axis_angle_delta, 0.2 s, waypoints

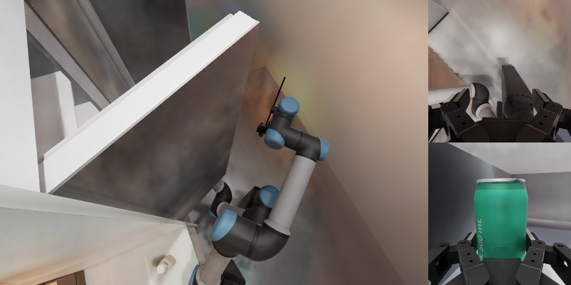R 625 102 397, 41 91 0, 91 -41 0, 59. L 125 -487 605, 0 0 -100, -99 -12 0, 85. Camera 200 10 1546, 16 -35 -92, -91 -42 0

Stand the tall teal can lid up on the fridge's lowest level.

right position: 0.0 0.0 0.4; rotation: -0.04 -0.99 0.15 0.1; gripper: 8.3
left position: 0.0 0.0 0.0; rotation: 0.05 -0.99 0.15 0.1; gripper: 8.5
